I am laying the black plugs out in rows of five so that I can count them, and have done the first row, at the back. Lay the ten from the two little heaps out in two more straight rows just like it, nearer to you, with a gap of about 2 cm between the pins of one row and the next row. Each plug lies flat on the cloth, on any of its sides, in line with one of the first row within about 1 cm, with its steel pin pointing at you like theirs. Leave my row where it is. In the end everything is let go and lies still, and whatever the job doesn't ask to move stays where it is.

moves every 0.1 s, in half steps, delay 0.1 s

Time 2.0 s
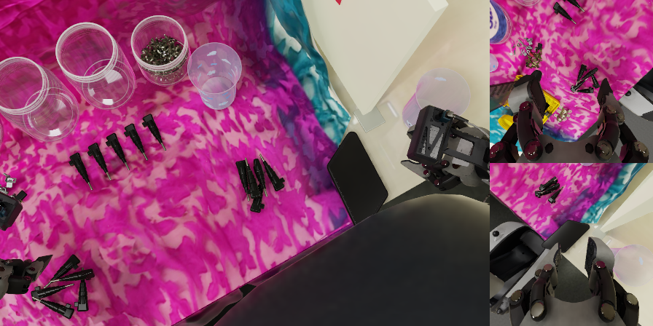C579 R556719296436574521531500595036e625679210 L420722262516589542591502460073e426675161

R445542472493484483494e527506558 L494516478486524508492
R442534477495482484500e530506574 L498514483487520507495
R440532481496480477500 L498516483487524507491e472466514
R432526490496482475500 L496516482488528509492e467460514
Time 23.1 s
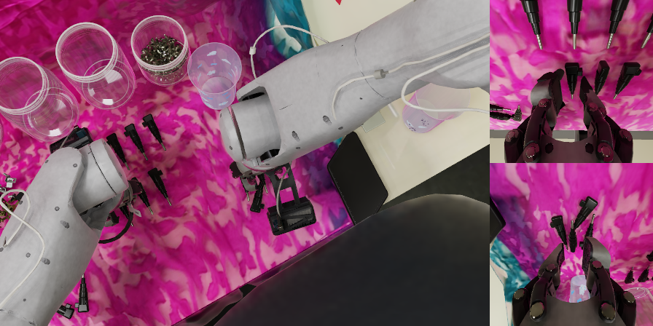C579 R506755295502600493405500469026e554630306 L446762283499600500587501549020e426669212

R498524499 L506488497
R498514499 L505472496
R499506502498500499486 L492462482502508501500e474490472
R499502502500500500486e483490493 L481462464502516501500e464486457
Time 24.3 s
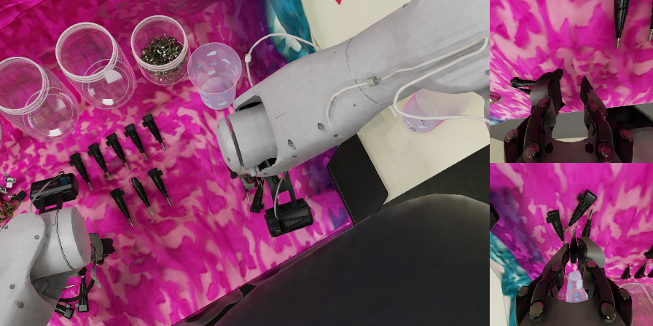C579 R503753295500600500406500466011e551628305 L437753260499600501597500525023e412660190

R475480500e472476485 L487484466500510500500
R466476504502496501500e468472483 L488482468500512500500
R460470503502492501500 L484474459500516500500
R454470505501492503500 L481472460499516502500
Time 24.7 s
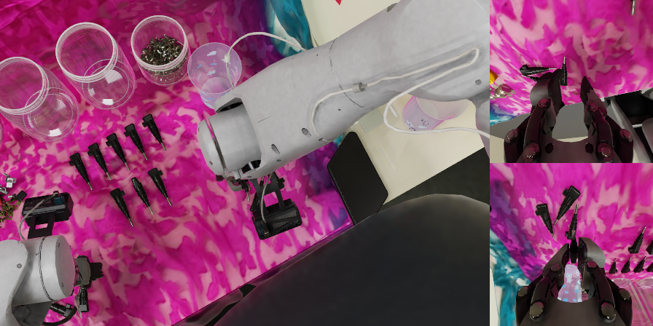C579 R497748294501600500407501462011e547624302 L434749252500600500599500515023e409655183

R460474503502492501500 L483474468499516502500
R476484503 L493486485500510500500
R487492502 L496496495
hold
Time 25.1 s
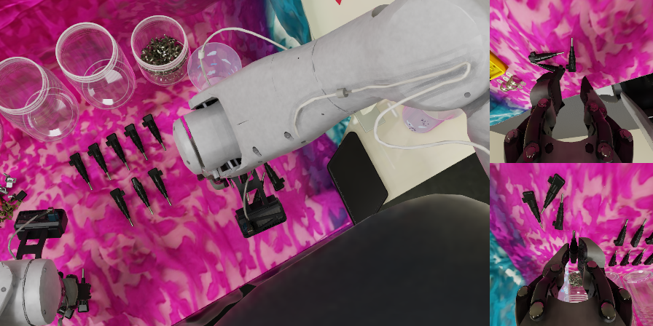C579 R491744294500600501409501459011e543622300 L431745246500600500600500507023e407651177

hold
hold
R474510502499496502500 L500526500
R448522499499494502500 L502552496
R436532497500494500500 L505564491
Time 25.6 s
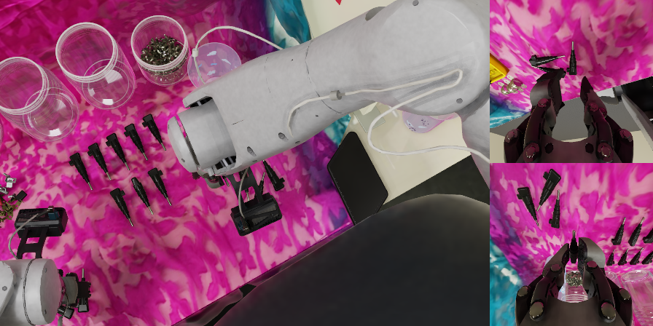C579 R488745295500600500410500457011e541623298 L431748247499600501600501506023e407652178

R434536496500494500500 L508560490
R445532497 L506546494
R455538496500494500500 L504538493
R459546496500492500500 L503536495
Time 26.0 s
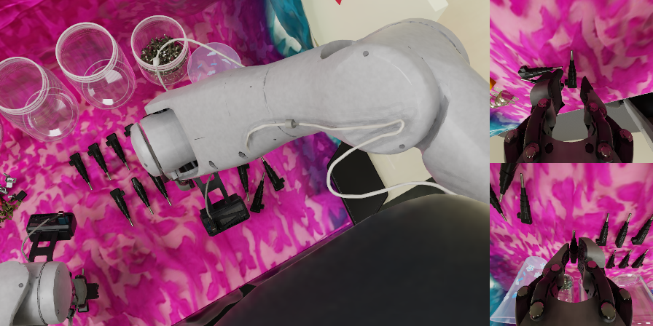C579 R476751295500600500411500454011e532632292 L431758246499600501600501506023e409656180

R475546495500494500500 L504528493
R489540494 L506518494
R499526497 L504510497500500500490
R499516497e506522501 L504508497500500500490
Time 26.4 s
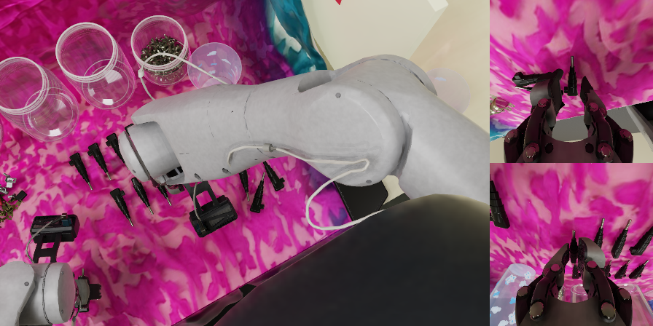C579 R472759295500600500413500452011e528641288 L431761246499600501600501506021e410658181

R499508497500498500514e509516505 L503506495498500499488
R498504495497500501506 L503506495498500499494
R499502497500500500508 L503490495498500499495
L505472496498502499495
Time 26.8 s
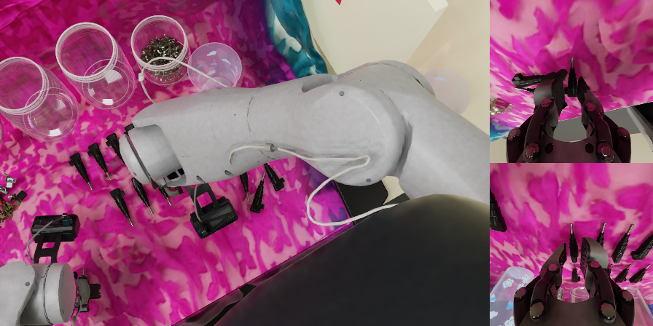C579 R472761294500600501413500451020e529643288 L431762246499600501600501506013e410658181

R499484497 L503468504500516500495
R499468497 L499470515502528501490
R517460502499508502500 L500476516502534501490
R538460505499516502500 L501478519502534501490e501500507
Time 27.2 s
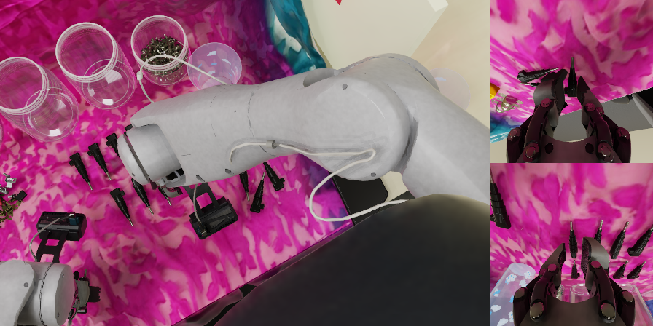C579 R472757294500600501412500452022e531640290 L432757246500600500600500492013e409656181

R558474507498516499500 L500480521499534502490e501502510
R565486506500516500500 L506484522500534500490
R568490505500516500505 L506484522502534501490
R563488502498514499505 L500484521502530501490
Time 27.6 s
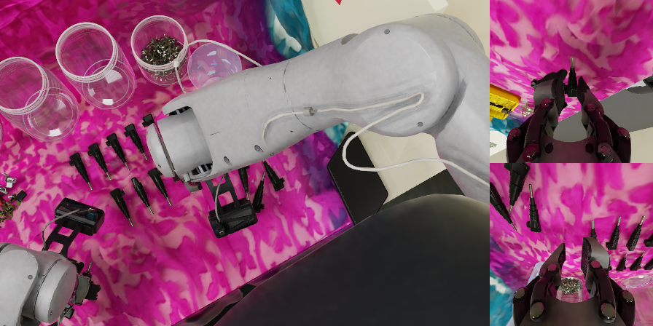C579 R483753295500600501407500462023e539634298 L433753250500600500594500467013e409655183

R539488503498510499500 L501488514500520500490
R538480502500512500500e519464511 L505480528500522500490
R542470502500516500500e524452511 L508470543500530500490
R546470507501514498500 L508468548502534501490
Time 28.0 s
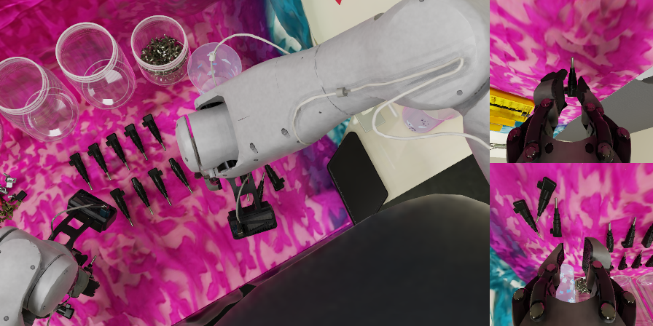C579 R492749295500600500404500471027e546629302 L434750253500600499586500449013e409654186

R537474507500516500500 L505472541502534501490
R521486503500510500500 L503486524502560501490
R508494502e492478493 L499494511502586501490
Re482478488 L497498501500594500490
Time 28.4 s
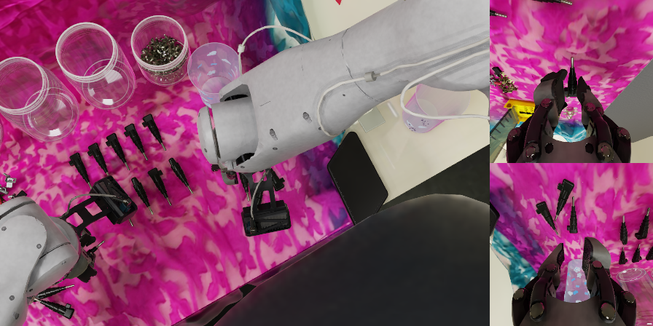C579 R498746296500600500402500479027e551624304 L435746260500600500560500420013e409653192

R504498502 L498498504502594501490
L496498503502592501490
L500498500500592500490
L493494501500594504490
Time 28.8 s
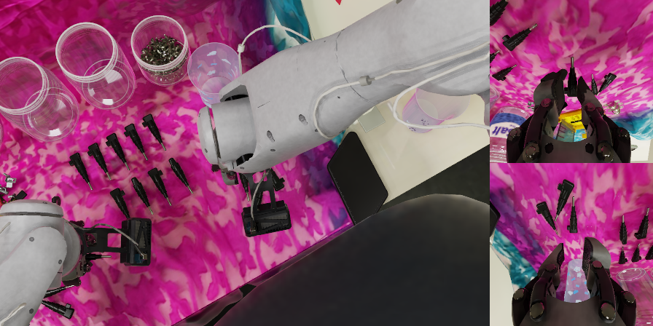C579 R498745296500600501402500479027e549622303 L436746260502600501495501400013e408648195

Re485486490 L488494500500604504490e501406564
Re485486490 L488496498498568504490e503438540
L488494493497532505490e502468522
L491496500500508504490
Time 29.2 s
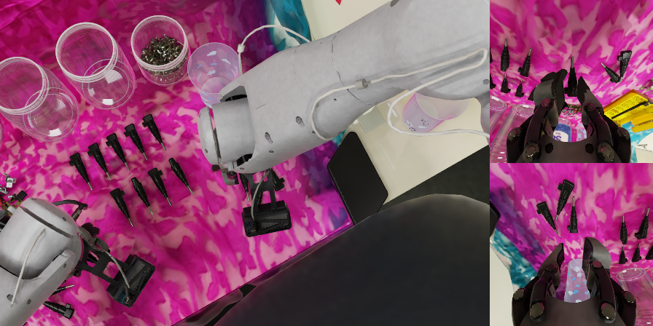C579 R498745296500600501402500479027e547620302 L435746260501600501447501415013e407635204

hold
hold
L500498504
L500498504
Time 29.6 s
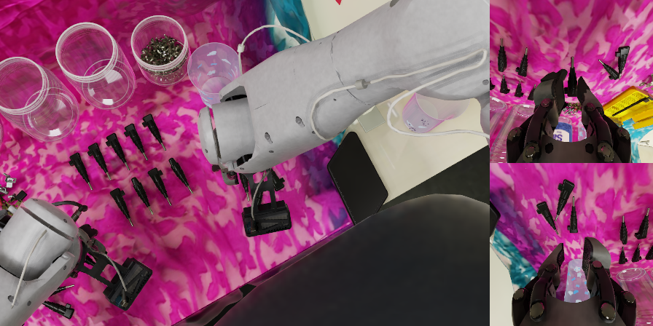C579 R498745296500600501402500479027e547620302 L434746259500600500446500416013e407634204

hold
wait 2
L505510521500512500490
L508518539500526500490
L508522548500532500490
